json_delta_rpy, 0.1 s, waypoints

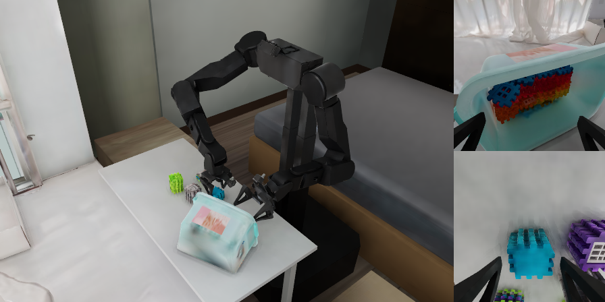R 373 51 45, 0 1 -100, 99 13 1, 68. L 414 296 139, 94 -1 -33, -2 -100 -2, 99. Camera 1037 1097 1081, -47 -68 -56, -83 56 0

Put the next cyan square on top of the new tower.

{"right": {"rotation": {"roll": -0.5, "pitch": 0.3, "yaw": -0.1}, "grip": 0.67}, "left": {"position": {"x": -0.1, "y": -0.6, "z": 0.3}, "rotation": {"roll": 0.0, "pitch": 0.1, "yaw": -0.1}}}
